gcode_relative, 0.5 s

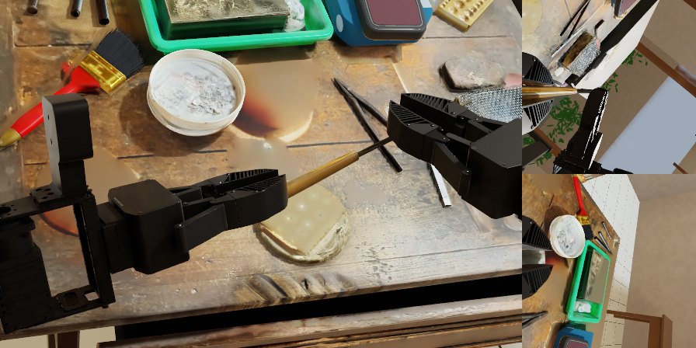R 651 -94 193, 57 73 -38, 78 -63 -4, 14. L 548 11 154, 61 -80 2, -62 -46 63, 14. Camera 129 51 730, 60 -4 -80, 21 -96 20

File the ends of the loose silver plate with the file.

T1 G91 G1 X0.0 Y0.0 Z0.0 A0.0 B0.0 C0.0 S8.3
T2 G91 G1 X-21.3 Y23.1 Z-5.6 A-0.5 B-0.1 C0.2 S0.0
